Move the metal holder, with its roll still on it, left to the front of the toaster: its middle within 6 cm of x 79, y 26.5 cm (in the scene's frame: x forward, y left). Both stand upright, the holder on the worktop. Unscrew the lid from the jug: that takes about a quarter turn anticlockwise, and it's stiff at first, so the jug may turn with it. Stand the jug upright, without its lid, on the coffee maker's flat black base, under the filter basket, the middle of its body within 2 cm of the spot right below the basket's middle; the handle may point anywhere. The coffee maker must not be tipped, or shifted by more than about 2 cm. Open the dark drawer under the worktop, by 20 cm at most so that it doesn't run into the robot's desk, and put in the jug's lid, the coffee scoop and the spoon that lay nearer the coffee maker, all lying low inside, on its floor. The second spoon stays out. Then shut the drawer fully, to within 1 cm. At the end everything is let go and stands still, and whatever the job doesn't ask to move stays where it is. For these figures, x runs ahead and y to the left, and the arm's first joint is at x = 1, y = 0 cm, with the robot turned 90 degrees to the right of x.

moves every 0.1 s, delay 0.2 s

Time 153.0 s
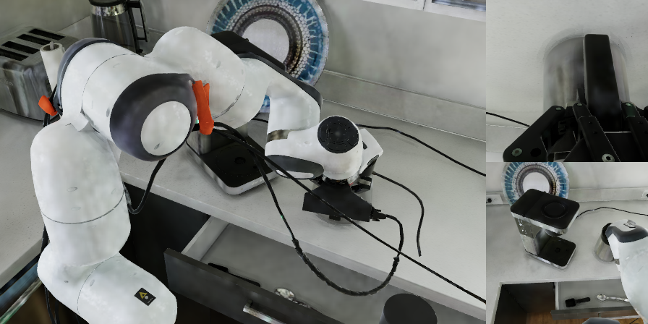C539 R557700472519584552404503529030e462585388

R498501498499500501521
R497500496499500501512
R496498495
R494490489
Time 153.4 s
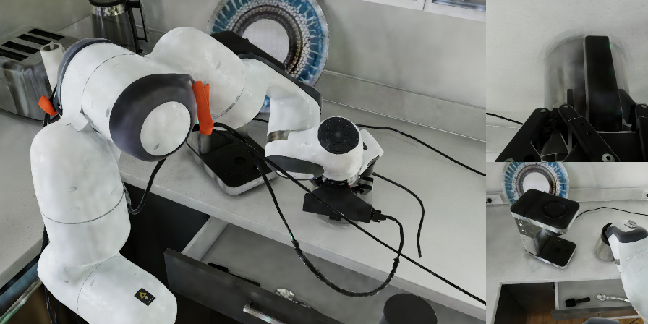C539 R557700471519584551405503530056e462585388

R493483483
R490473477
R487466473
R486457475500503502513
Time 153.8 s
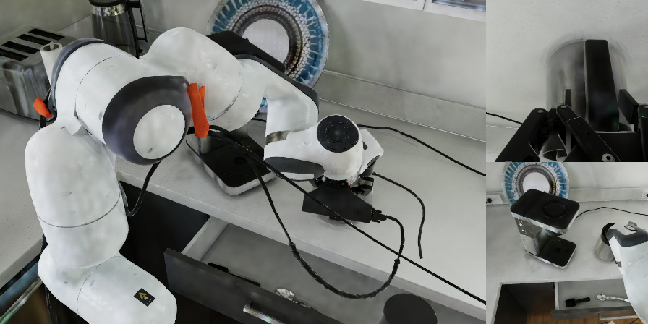C539 R557698468519584550405504530058e460584385

R486449478500507503513
R489446490499511504524
R492446500498514505515
R501461520497515505516
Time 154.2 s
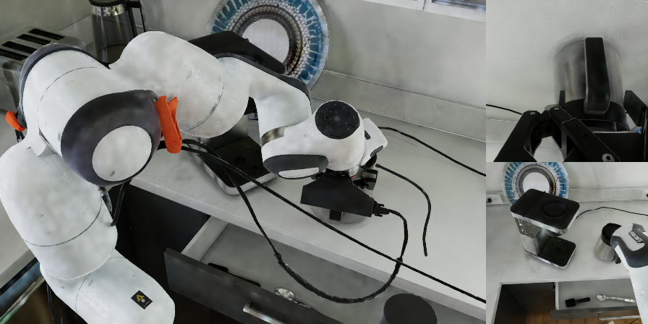C539 R556686461521585549406504534070e452583375

R511476536496515505508
R522490552496514505500
R530501562495514506500
R537508567495514506500
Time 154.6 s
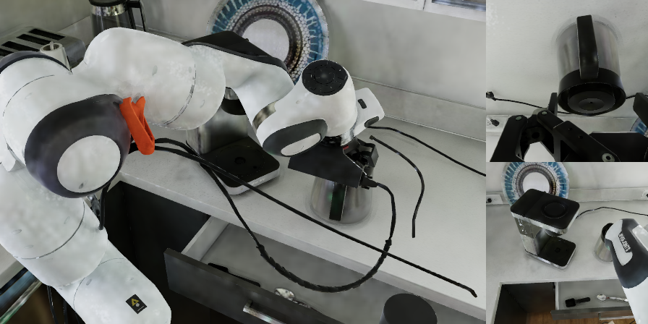C539 R554672465526586545412502547087e446582371

R541510570494514506500
R541513568495513506500
R539514564496513506500
R531522550497509505500
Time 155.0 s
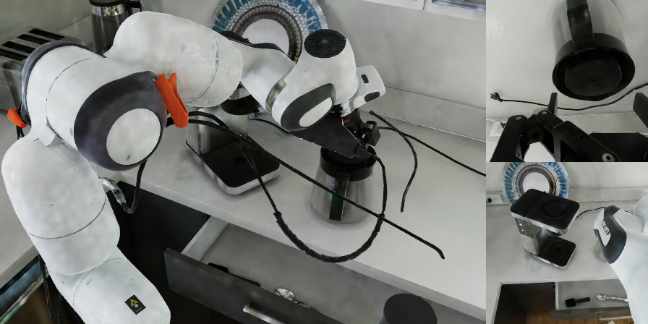C539 R560671481528588538419501559087e455583382

R524529537497506503500
R515530525497503502500
R510526518498502502500
R507516515
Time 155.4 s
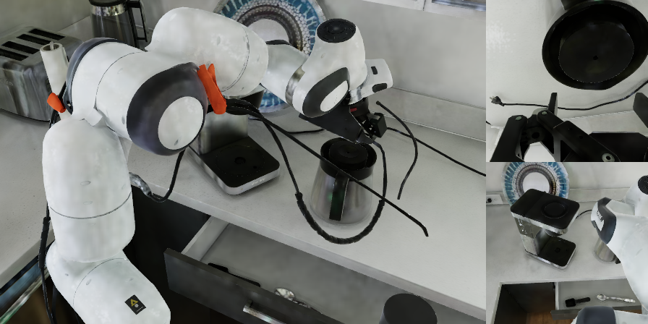C539 R567676493528590533425499566087e465587393

R506508513
R505504512
R505504512
R504504512
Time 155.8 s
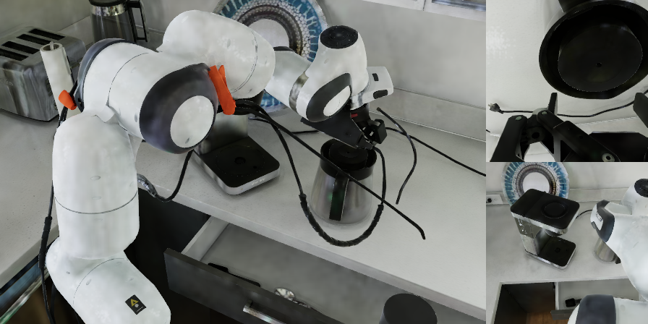C539 R568680494527591532426499567087e467588395

R504505511
R504505510
R504505508
R503503504
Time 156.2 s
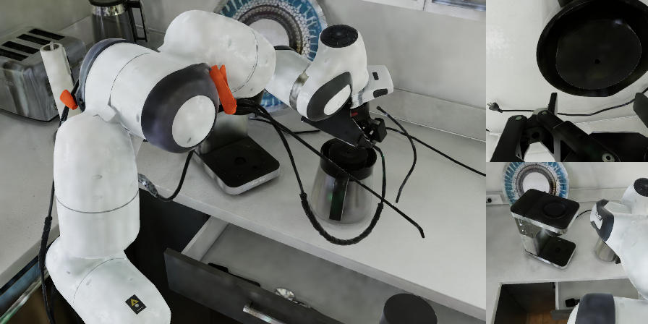C539 R568680495527591532426499567087e468589396

R502501501
hold
R500498498
R500498498
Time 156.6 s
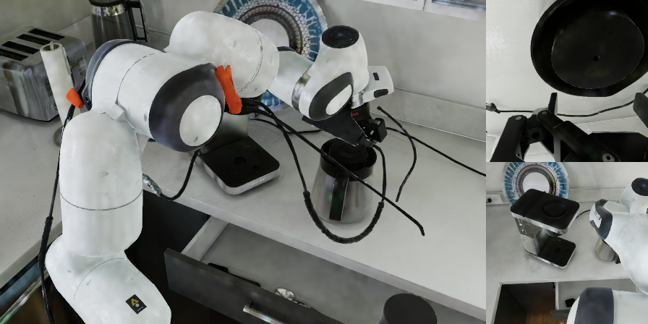C539 R569681497527591532426499567087e469590398

R499499498
R499499498
R498499498
R498499498
R498499499
R498499499
R498502498
R498504498
R498511497
R498517496
R498521496
R498522497
R499517498
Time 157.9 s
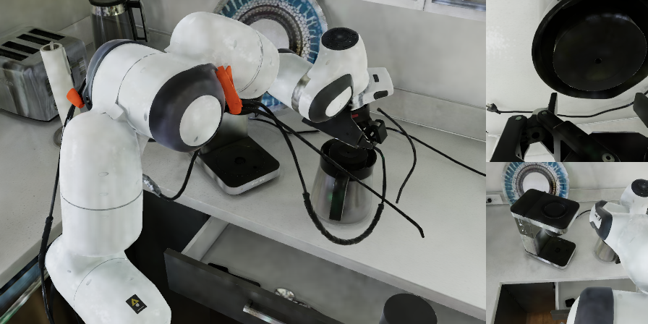C539 R569683496528591532426499567087e469590398

R499512499
R497507497
R496504496
R495503496
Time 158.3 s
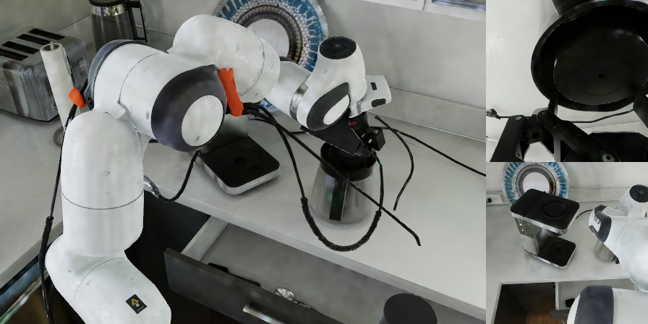C539 R569686496528591531426499567087e470590399

R495502495
R495502495
R495501496
R495500496
